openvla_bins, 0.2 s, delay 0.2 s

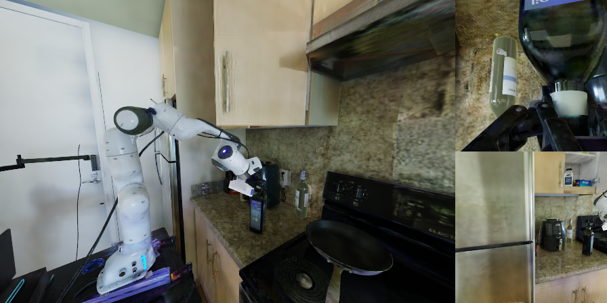R 183 195 805, 55 58 60, -67 -11 73, 31. Camera 563, -1 -99 -14

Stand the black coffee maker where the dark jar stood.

128 128 127 128 128 128 0
